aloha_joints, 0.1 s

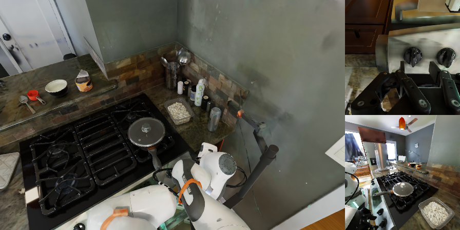R joints -15 -51 -96 -167 -49 153 -61, 129 -319 40, 52 0 -85, 1 100 0, 49. Camera -203 0 886, 57 -38 -73, -55 -84 0
[-0.261, -0.898, -1.670, -2.920, -0.856, 2.674, -1.063, 0.56]

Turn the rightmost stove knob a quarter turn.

[-0.215, -0.874, -1.703, -2.915, -0.871, 2.707, -1.047, 0.55]
